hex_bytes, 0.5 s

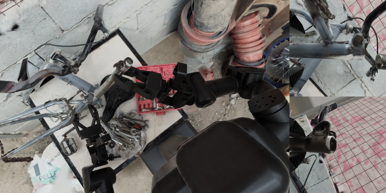R -86 546 166, -94 -22 27, 16 43 89, 27. L -284 786 84, -37 -5 93, 71 62 32, 65. Camera 965, 0 99 17, 100 0 0

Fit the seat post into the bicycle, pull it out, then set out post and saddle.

8218E374E6A56CF977FFF8048226D67D67F58054D6
